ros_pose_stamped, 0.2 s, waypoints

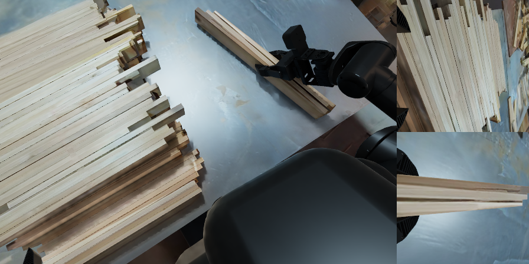R 395 -368 44, 67 17 -72, 26 -97 1, 46. L 263 425 271, 74 -35 -57, -41 -91 2, 94. Camera 161 44 787, 19 -12 -97, -54 -84 0
right_pose: {position: {x: 0.3948, y: -0.3680, z: 0.0443}, orientation: {x: -0.919, y: -0.121, z: -0.371, w: 0.046}}
right_gripper: {position: 0.0458}
left_pose: {position: {x: 0.2628, y: 0.4251, z: 0.2712}, orientation: {x: 0.868, y: -0.181, z: 0.451, w: 0.106}}
left_gripper: {position: 0.0944}

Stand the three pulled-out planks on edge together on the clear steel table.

right_pose: {position: {x: 0.3943, y: -0.3672, z: 0.0375}, orientation: {x: -0.918, y: -0.125, z: -0.373, w: 0.051}}
right_gripper: {position: 0.0327}
